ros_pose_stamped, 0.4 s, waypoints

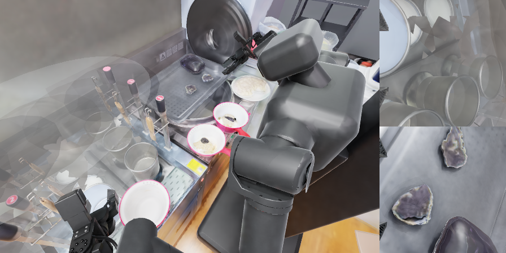R 438 -428 350, 58 35 -73, 51 -86 -1, 71. L 369 488 381, 74 -31 -60, -38 -92 0, 62. Camera 35 453 951, 38 -51 -77, -80 -60 0
right_pose: {position: {x: 0.4376, y: -0.4281, z: 0.3496}, orientation: {x: -0.898, y: -0.246, z: -0.351, w: 0.101}}
right_gripper: {position: 0.0707}
left_pose: {position: {x: 0.3686, y: 0.4883, z: 0.3811}, orientation: {x: 0.876, y: -0.174, z: 0.440, w: 0.089}}
left_gripper: {position: 0.0621}

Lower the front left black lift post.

right_pose: {position: {x: 0.5158, y: -0.4101, z: 0.3416}, orientation: {x: -0.906, y: -0.364, z: -0.213, w: 0.038}}
right_gripper: {position: 0.0698}
left_pose: {position: {x: 0.3728, y: 0.5755, z: 0.4751}, orientation: {x: 0.870, y: -0.181, z: 0.450, w: 0.083}}
left_gripper: {position: 0.0000}
